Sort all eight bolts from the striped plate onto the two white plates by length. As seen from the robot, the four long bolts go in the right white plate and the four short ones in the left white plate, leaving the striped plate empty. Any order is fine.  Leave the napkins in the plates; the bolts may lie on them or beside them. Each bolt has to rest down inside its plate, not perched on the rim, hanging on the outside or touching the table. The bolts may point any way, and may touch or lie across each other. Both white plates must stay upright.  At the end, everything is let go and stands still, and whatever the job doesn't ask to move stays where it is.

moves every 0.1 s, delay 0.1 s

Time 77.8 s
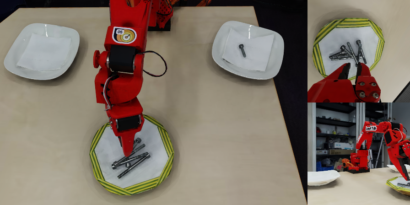C563 R489608278495591459466537586012

R500502500
R500502500
hold
hold
hold
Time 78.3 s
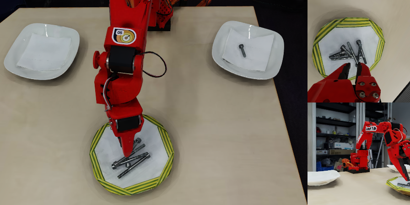C563 R488608278495591459466537586012

R497505497500502500500
R495510494499503499500
R496512495
R498511496
R499507496
R500507498
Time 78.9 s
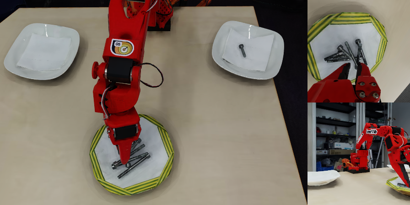C563 R487612275494590457467538586012

R500505500501501499488
R500503501501501500488
R500504502502500500495
R500503502
R501503502
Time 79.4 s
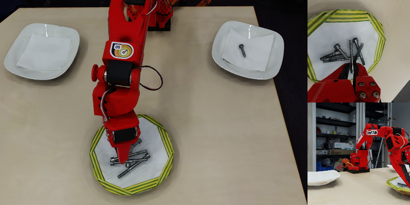C563 R487612274494589456467540585005

R501502501
R500496502
R500490504
R497477506500502500496
R494466506499503500496
R488463511497505500496
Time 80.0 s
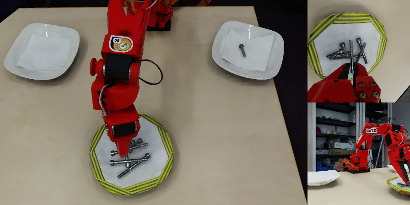C563 R487609277494592461468535588005

R483467516497507500496
R488477511497505500496
R496490503
R500496500
R500497499
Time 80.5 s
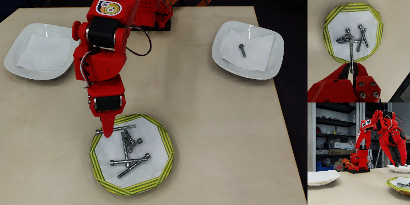C563 R482599282491591459474537589005

R500496499
R500496499
R500497499
R500498499
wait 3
R492500510502497503496
R483501520505494505496
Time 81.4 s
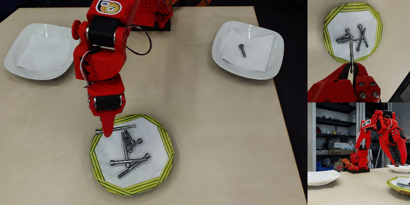C563 R482599282491591459473537589005

R476501526507494506496
R474500527506495506496
R474501528506495505496
R483500519504497503496
R482501519505497503496
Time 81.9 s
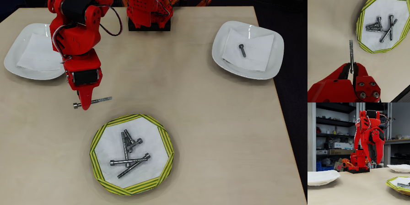C563 R471599294486594468462525589005

R479503525507495503496
R474503530508497503496
R483502520505498502496
R483502520505498501496
R479502525507496501496
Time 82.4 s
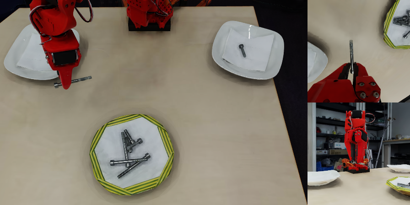C563 R461599305483595475454515588005

R475502530508497501496
R483502520505499500496
R483503520505499499496
R479503524506496499496
R474503528506497499496
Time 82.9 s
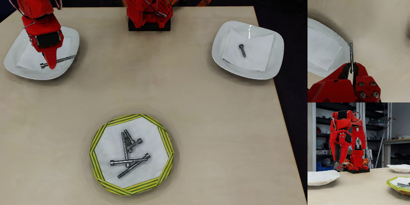C563 R452600317484598485449505586005

R483503519504498499496
R484509518504498499496
R481515522505495498496
R478518526505496497496
R486512517503498498496
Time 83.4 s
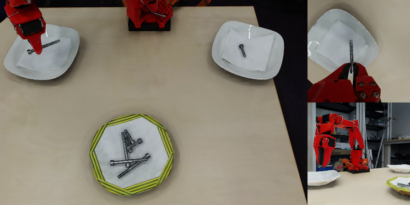C563 R442604328487599492443499582005

R492518510502498498496
R493526507502495499496
R497523506502497498496
R500514504
R501507501501499499514
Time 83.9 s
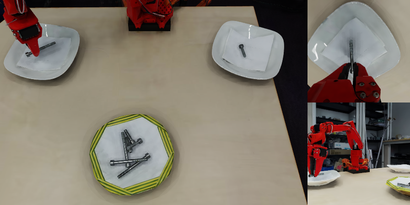C563 R438612332488599494440498580005

R501505502501499499507
R501503501501499499505
R501503501
R501503501
R501502501
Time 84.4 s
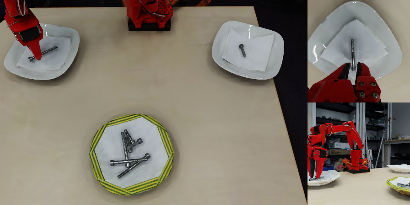C563 R438613332488599494440498580012

R502492501
R503481500500499500500
R509470491500494501500
R514462483499490502500
R509475486499492503500
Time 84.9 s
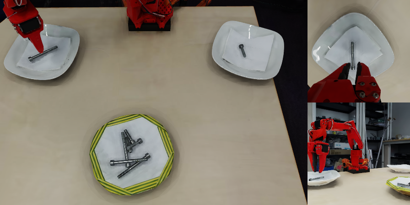C563 R441606332493600496438499578012

R504491492499496502500
R501498497
R501498497
R501498497
R501498497
R501499498
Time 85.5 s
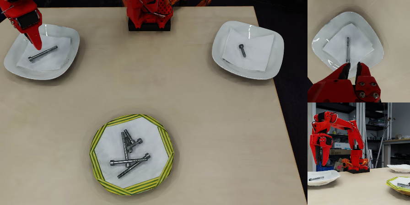C563 R443602330491599495434498576012

hold
hold
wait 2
R508501490498503501500
R515501481496506502500
R522501475495507502500
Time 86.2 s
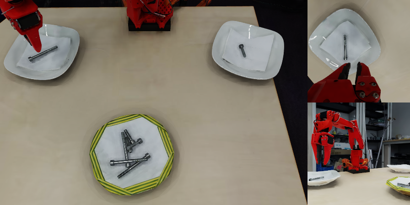C563 R444602327489599493436498577012

R524501472494508502500
R525501472493507501500
R526502472493507500500
R527502473493507499500
R527502474492507499500
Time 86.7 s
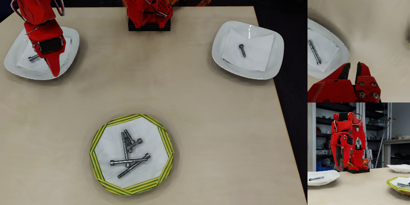C563 R455602313485597483449507586012

R527502474492507498500
R527503474492507497500
R526503475492507496500
R527503476493508495500
R527503475493508494500
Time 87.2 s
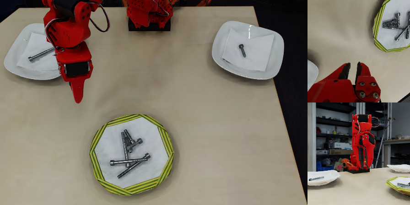C563 R468602299485594470463523590012

R523504478494506495500
R521503476493508494500
R521503475493510493500
R518503480495507494500
R514505484497506495500
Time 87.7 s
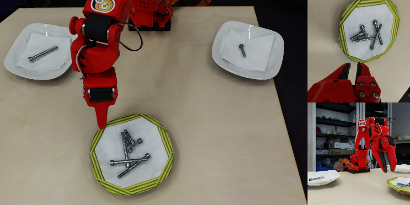C563 R479604287490592462481536591012

R510505484496507495500
R510506486497506496500
R508506489498505496500
R506504491498504497500
R503505493498503498500
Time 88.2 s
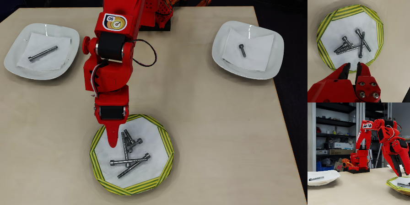C563 R484605281492590458493542591012

R502506494498503498500
R501507495499504498500
R501507495499503498500
R502506494499503498500
R502504496
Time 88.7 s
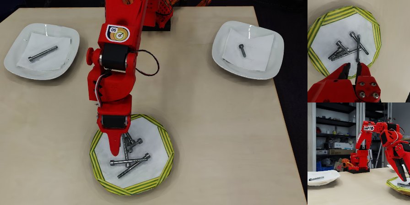C563 R484608278493589456499544590012

R501502499
hold
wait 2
R502507496
R504514492500499500500
R503516492
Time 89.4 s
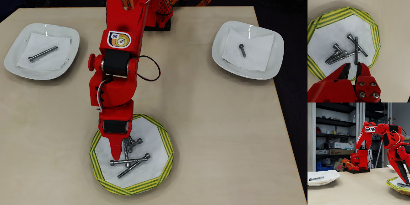C563 R485610276493589456500544590012

R500514493
R499510496
R500506497
R499504499500500500488
R500504501501500500488
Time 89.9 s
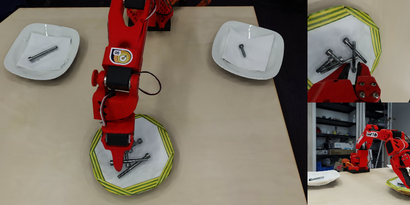C563 R485614273493589454499546589009

R500504502501500500495
R500503501
R500502500
R500496502
R500490504
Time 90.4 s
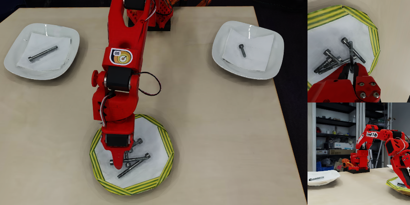C563 R485614272493588453499547588005

R497479507501501500496
R494468508500502500496
R487466513499505500496
R482470518499507500496
R486482513499505500496
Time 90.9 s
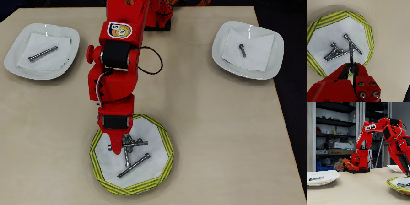C563 R485603277493589455500545589005

R492492504499503500496
R496499501
R496499501
R496500502
R496500502
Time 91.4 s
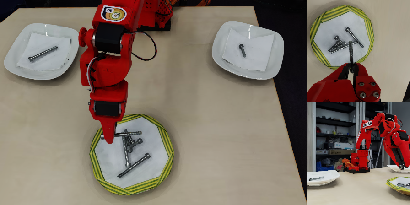C563 R483600279492589455503545589005

R497500501
hold
hold
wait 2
R495498506501497503496
R490497512503493505496
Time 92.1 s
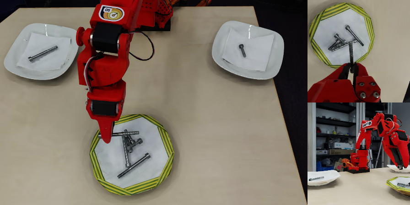C563 R482600280491589456503544589005

R483497520504490508496
R478498526505488510496
R484498518503493506496
R484497517504493506496
R480500524507488508496
